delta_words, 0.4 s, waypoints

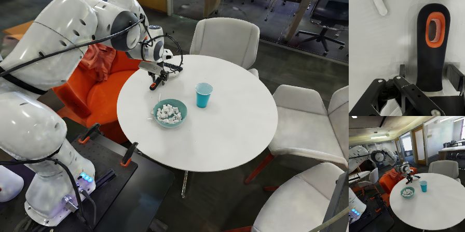R -94 748 911, 0 100 0, -89 0 46, 65. Camera 756, 0 76 65, 100 0 0

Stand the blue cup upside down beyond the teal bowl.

R left 5 up 94 near 8 tipaway 8 ccw 5 tipright 1 close 1
